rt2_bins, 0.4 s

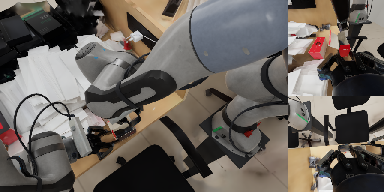R 231 -114 113, -36 -15 -92, 6 98 -19, 42. L 244 -18 35, -11 -86 -50, -99 13 0, 43. Camera -7 18 810, 38 -29 -88, -59 -80 1

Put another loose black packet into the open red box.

0 130 149 119 127 136 133 249 128 128 128 128 128 128 130
